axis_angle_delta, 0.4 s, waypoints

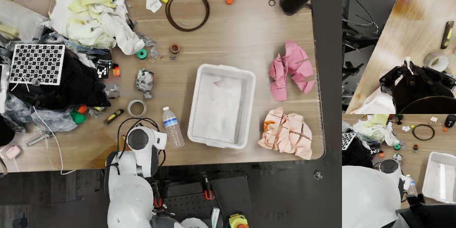R 435 162 85, 3 -2 -100, 86 51 2, 14. Camera 404 61 1352, 10 -1 -100, -9 -100 0

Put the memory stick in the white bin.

position: -1.2 -12.1 7.4; rotation: 0.05 0.11 0.99 16.1; gripper: 0.0
